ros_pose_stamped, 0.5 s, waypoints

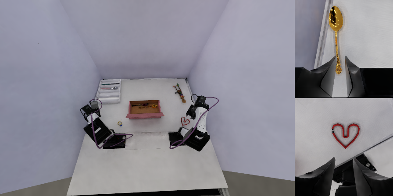R 151 -391 133, 22 -15 -96, -61 -79 -1, 36. L 230 496 58, 60 27 -75, 24 -96 -15, 16. Camera -167 16 957, 54 -3 -84, -3 -100 1
right_pose: {position: {x: 0.1514, y: -0.3913, z: 0.1334}, orientation: {x: 0.938, y: -0.320, z: 0.129, w: 0.038}}
right_gripper: {position: 0.0357}
left_pose: {position: {x: 0.2296, y: 0.4961, z: 0.0581}, orientation: {x: -0.932, y: -0.091, z: -0.332, w: 0.114}}
left_gripper: {position: 0.0164}

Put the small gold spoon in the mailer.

right_pose: {position: {x: 0.1514, y: -0.3913, z: 0.1334}, orientation: {x: 0.938, y: -0.319, z: 0.129, w: 0.037}}
right_gripper: {position: 0.0359}
left_pose: {position: {x: 0.2413, y: 0.5116, z: 0.0689}, orientation: {x: -0.916, y: -0.096, z: -0.366, w: 0.134}}
left_gripper: {position: 0.0170}
